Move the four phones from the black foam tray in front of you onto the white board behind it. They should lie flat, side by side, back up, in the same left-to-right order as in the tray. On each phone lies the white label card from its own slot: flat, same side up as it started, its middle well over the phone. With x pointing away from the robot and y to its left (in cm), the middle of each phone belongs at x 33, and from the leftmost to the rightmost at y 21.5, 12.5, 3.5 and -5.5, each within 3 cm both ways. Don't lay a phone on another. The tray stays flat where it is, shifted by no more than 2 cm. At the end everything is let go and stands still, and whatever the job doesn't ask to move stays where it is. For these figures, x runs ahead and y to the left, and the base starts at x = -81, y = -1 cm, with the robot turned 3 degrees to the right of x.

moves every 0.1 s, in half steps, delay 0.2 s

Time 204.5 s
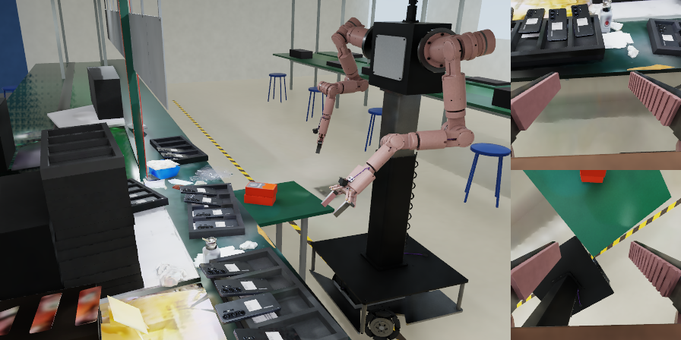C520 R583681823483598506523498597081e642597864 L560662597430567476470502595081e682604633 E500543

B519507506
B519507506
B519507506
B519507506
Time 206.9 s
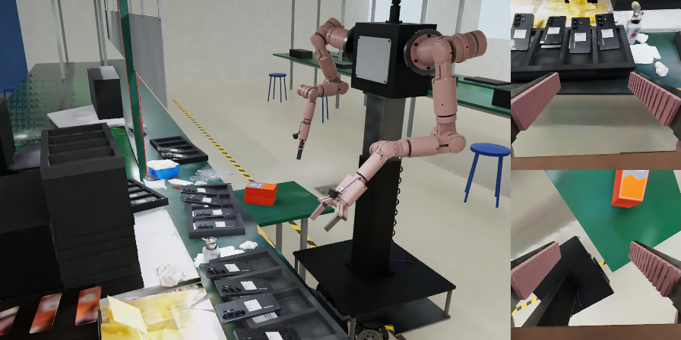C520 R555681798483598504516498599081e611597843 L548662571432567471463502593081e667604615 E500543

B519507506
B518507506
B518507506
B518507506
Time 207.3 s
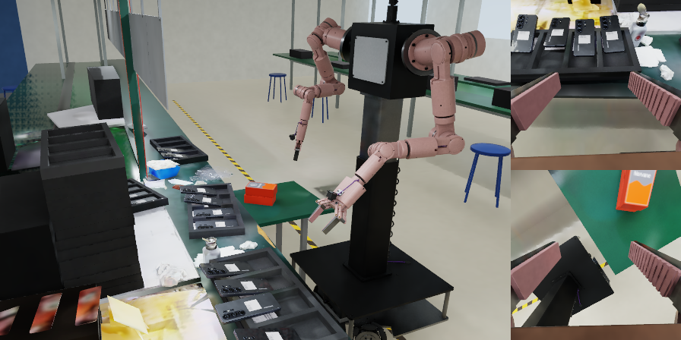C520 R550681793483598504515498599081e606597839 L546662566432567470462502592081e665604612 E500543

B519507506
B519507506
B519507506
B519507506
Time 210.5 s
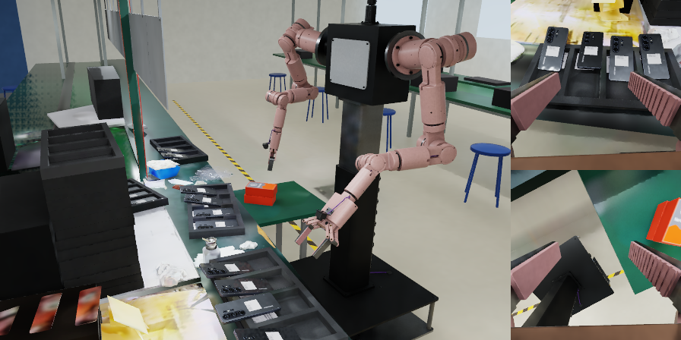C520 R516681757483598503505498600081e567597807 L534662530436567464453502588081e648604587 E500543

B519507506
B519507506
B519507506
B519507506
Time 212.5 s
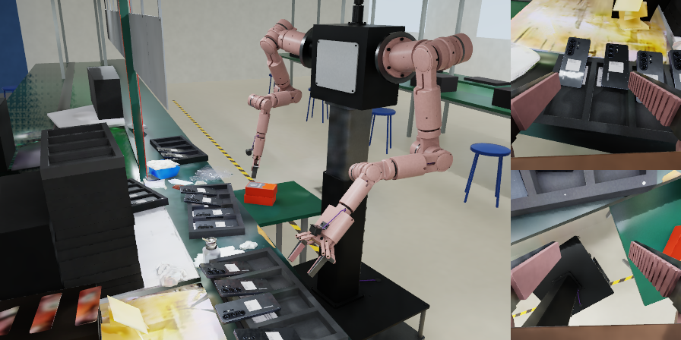C520 R497681732482598501499498600081e545597785 L528662507438567460448502585081e638604570 E500543

B519507506
B519507507
B519507507
B519507506
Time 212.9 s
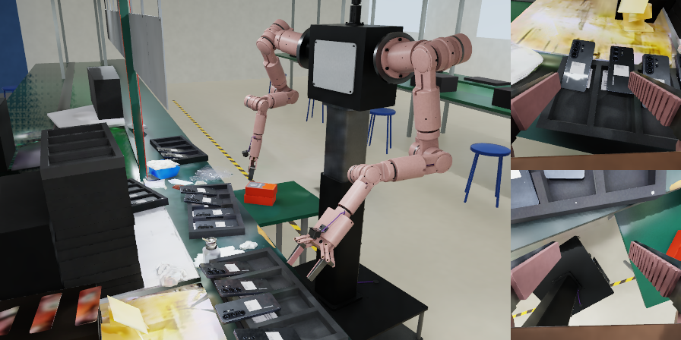C520 R493681727482598501498498600081e541597781 L527662502438567459447502585081e636604567 E500543

B519507506
B519507506
B519506506
B519506506
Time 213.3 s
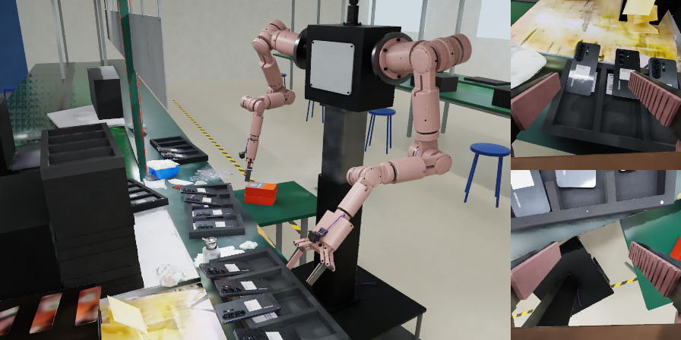C520 R489681722482598501497498600081e536597776 L526662497439567459446502584081e634604564 E500543

B519506506
B519507506
B519507506
B519507506
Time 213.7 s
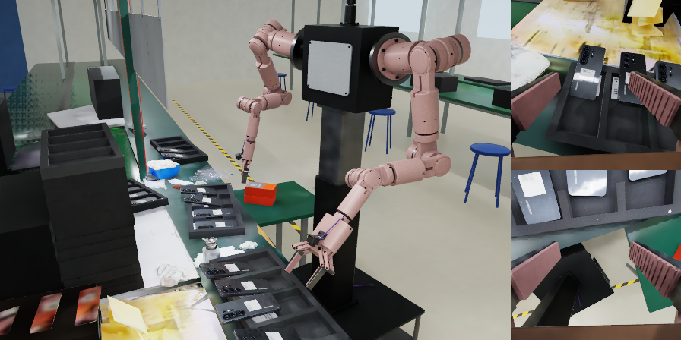C520 R486681716482598501496498600081e532597772 L525662493439567458445502583081e633604560 E500543

B519507506
B518507506
B518507506
B518506506
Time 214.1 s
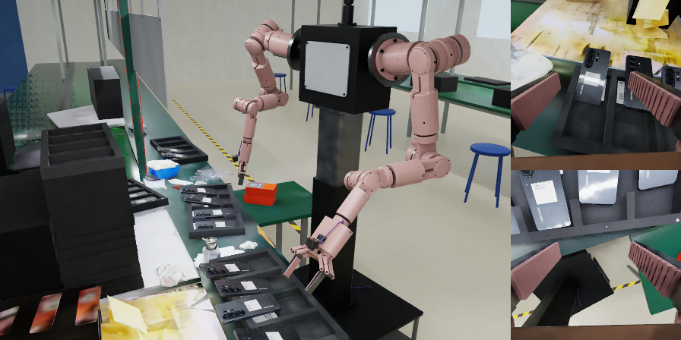C520 R482681711482598501495498600081e528597767 L524662488440567457444502583081e631604557 E500543

B519506506
B519506506
B519507506
B519507506
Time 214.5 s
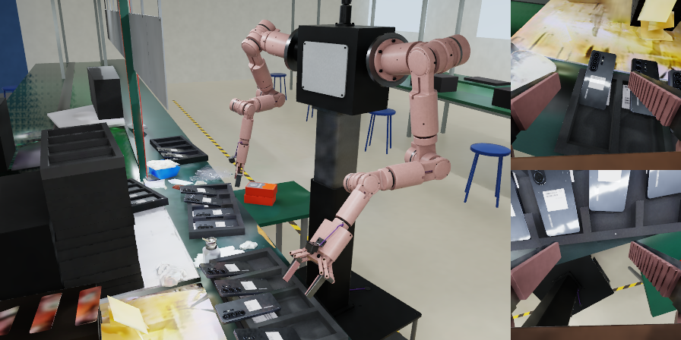C520 R479681706482598500493498600081e524597762 L523662483440567456443502582081e629604553 E500543

B519507507
B519507507
B519506506
B519506506
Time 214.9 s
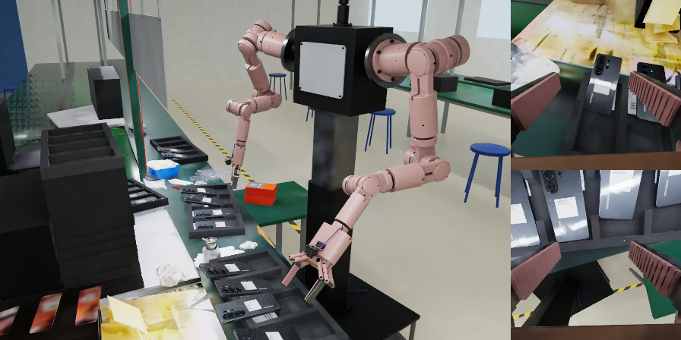C520 R475681701482598500492498600081e520597758 L523662479441567456442502581081e628604550 E500543

B519506506
B519507506
B519507506
B519507506
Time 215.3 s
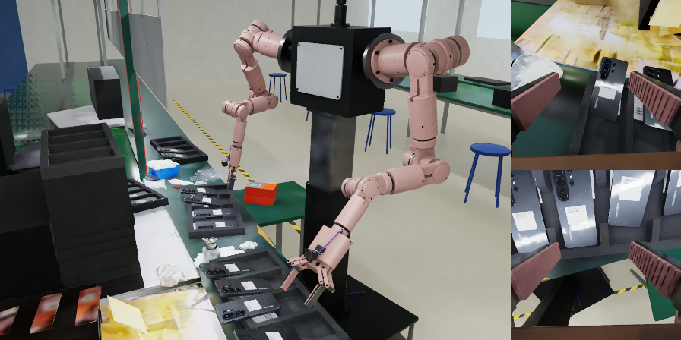C520 R472681695482598500491498600081e515597753 L522662474441567455441502581081e626604546 E500543

B518507506
B518506506
B518506506
B519506506
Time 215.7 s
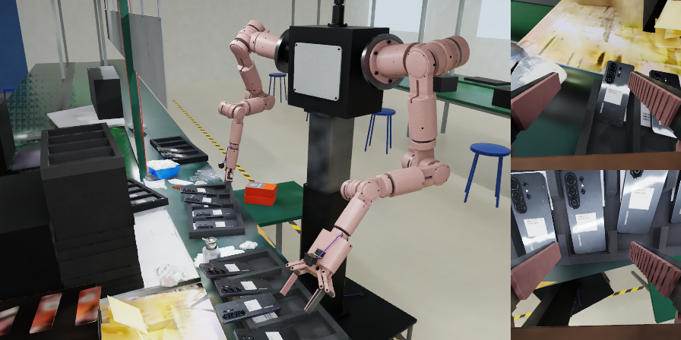C520 R469681690482598500490498599081e512597748 L522662469442567454440502580081e625604543 E500543

B519507506
B519507506
B519507506
B519507506
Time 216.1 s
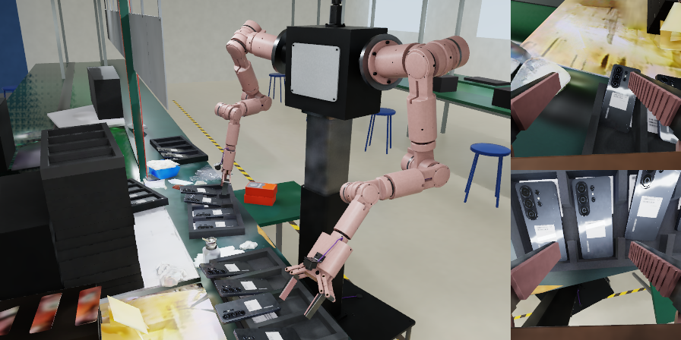C520 R466681684482598500489498599081e508597743 L521662464442567454439502579081e623604539 E500543

B519506506
B519506506
B519506507
B519507506
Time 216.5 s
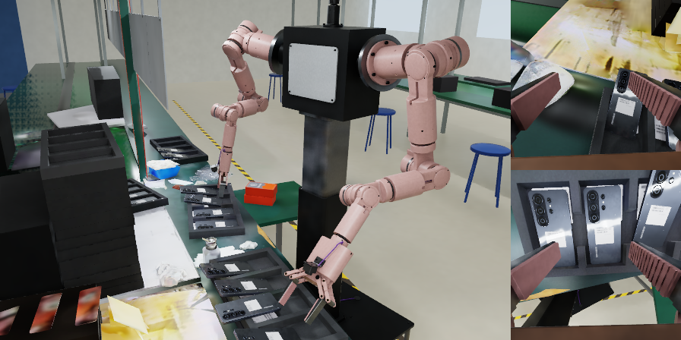C520 R462681679482598499487498599081e504597738 L520662460443567453438502579081e622604536 E500543

B519507506
B519507506
B519506506
B519506506
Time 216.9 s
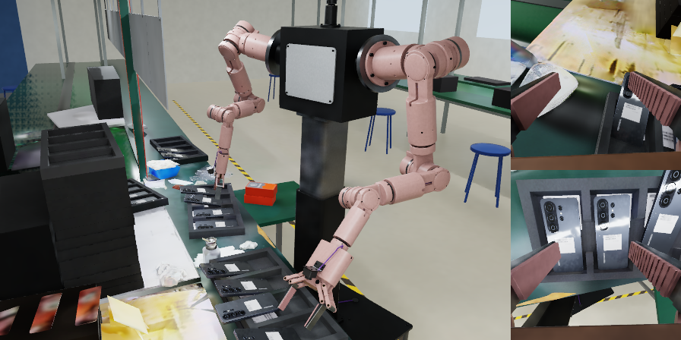C520 R459681673482598499486498599081e500597733 L520662455444567452437502578081e620604532 E500543

B519506506
B514505505
B509503503
B505502501
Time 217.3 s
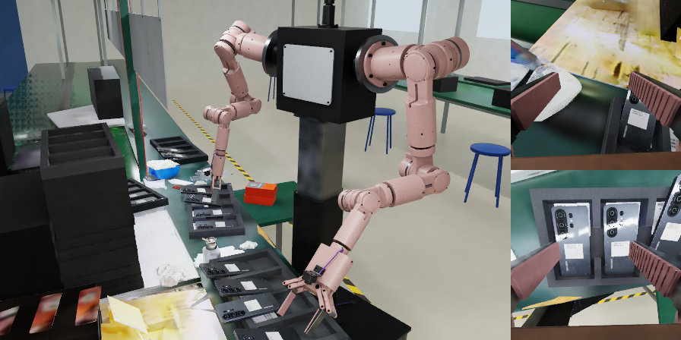C520 R456681668482598499485498599081e497597729 L519662450444567452436502577081e619604529 E500543

hold
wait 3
R508518491
R515534482499498502500
R526552472
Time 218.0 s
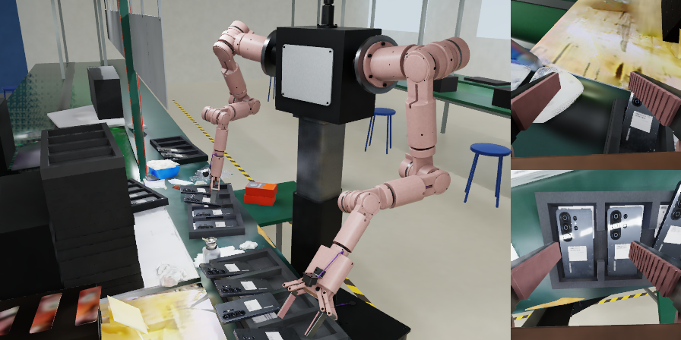C520 R457682666482598499485498599081e497597726 L519662449444567452436502577081e619604528 E500543

R534566466498498499500
R526564472
R514556486
R508544494
